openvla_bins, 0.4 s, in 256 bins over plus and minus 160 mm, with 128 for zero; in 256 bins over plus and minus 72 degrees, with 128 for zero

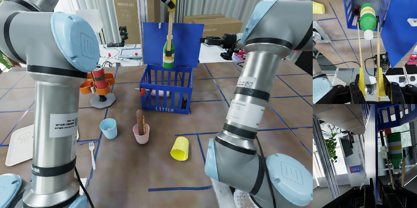R 237 -339 824, -100 -6 6, -9 52 -85, 13. L 65 -413 648, 71 59 37, 12 -63 77, 43. Camera 651, -2 -73 -68

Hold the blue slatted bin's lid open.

128 128 128 128 128 128 39 27 130 158 129 127 129 8
